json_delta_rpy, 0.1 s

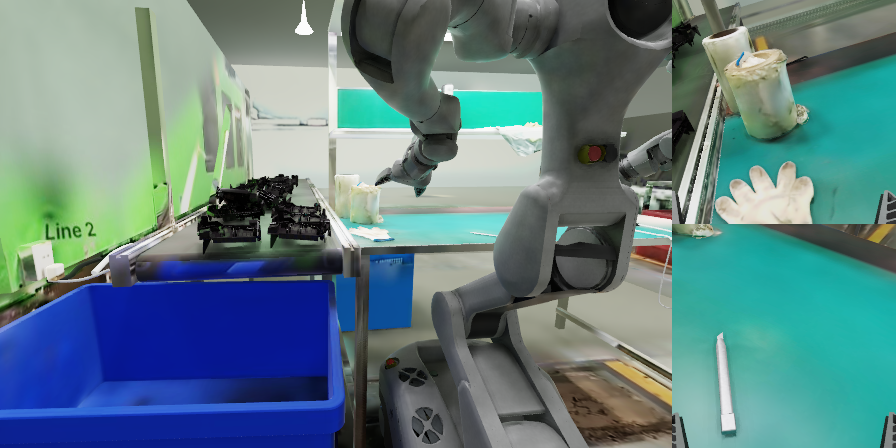R 359 -232 82, 76 33 -56, 49 -86 16, 119. L 356 254 160, 92 -1 -40, -12 -96 -25, 119. Camera -617 553 242, 98 -11 -19, -12 -99 0

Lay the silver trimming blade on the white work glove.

{"right": {"position": {"x": 1.1, "y": -0.2, "z": -3.2}, "rotation": {"roll": 0.3, "pitch": 0.4, "yaw": 0.7}}}
